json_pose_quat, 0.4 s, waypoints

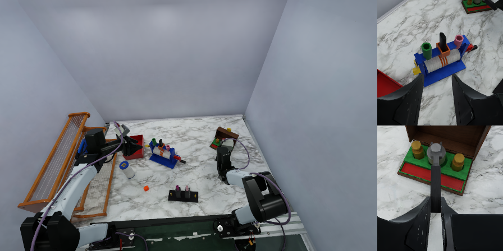R 376 -302 75, 88 -29 -38, -31 -95 1, 15. L 361 169 250, 56 -78 -29, -80 -60 5, 39. Camera -111 -68 879, 67 -4 -74, -8 -100 -2
{"right": {"position": [0.376, -0.302, 0.075], "rotation": [0.089, 0.820, -0.127, 0.551], "gripper": 0.015}, "left": {"position": [0.361, 0.169, 0.250], "rotation": [0.286, 0.724, -0.345, 0.525], "gripper": 0.039}}

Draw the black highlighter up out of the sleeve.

{"right": {"position": [0.378, -0.301, 0.060], "rotation": [0.096, 0.831, -0.121, 0.535], "gripper": 0.000}, "left": {"position": [0.372, 0.136, 0.236], "rotation": [0.178, 0.841, -0.288, 0.422], "gripper": 0.040}}
